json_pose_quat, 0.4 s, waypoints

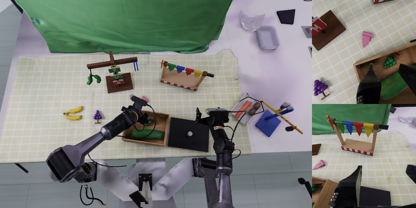R 257 -310 194, 82 0 -57, 0 -100 -1, 98. L 263 25 131, 34 -21 -92, -50 -87 1, 56. Camera 22 1 1045, 30 -7 -95, -4 -100 6
{"right": {"position": [0.257, -0.310, 0.194], "rotation": [0.003, -0.885, 0.003, -0.466], "gripper": 0.098}, "left": {"position": [0.263, 0.025, 0.131], "rotation": [0.059, 0.946, -0.250, 0.196], "gripper": 0.056}}

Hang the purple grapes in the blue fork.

{"right": {"gripper": 0.099}, "left": {"position": [0.265, 0.168, 0.126], "rotation": [0.021, 0.975, -0.121, 0.187], "gripper": 0.057}}
